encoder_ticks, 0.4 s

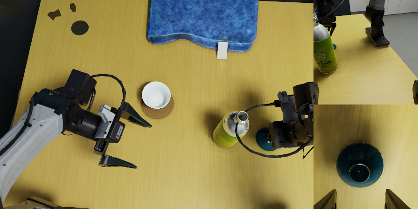R joints 5 77 48 -51 0 -2, 246 -287 73, 17 2 -98, 13 -99 0, 48. L joints -16 83 51 -55 76 87, 178 88 191, -26 -93 -24, -96 27 1, 97. Camera 30 49 845, 35 0 -94, 4 -100 1
2110,2927,2592,1472,2047,2022,48,1861,2996,2632,1418,2911,3034,97

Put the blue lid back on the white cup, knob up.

2112,2971,2552,1562,2044,2020,48,1861,2996,2632,1418,2911,3034,98
